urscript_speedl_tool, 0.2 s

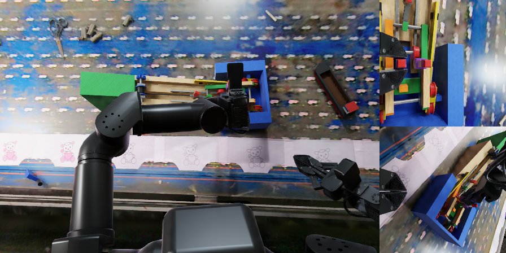R 277 901 111, -53 65 55, 72 0 69, 0. L 79 980 358, -2 87 49, 100 1 3, 19. Camera 1102, -7 97 24, 100 7 0

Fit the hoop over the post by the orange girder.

speedl(in_tool([0.000, 0.000, 0.000, 0.00, 0.00, 0.00]), a=5) # right
rq_move(255) # right
speedl(in_tool([-0.004, 0.000, 0.008, 0.00, 0.00, 0.00]), a=5) # left
rq_move(241) # left
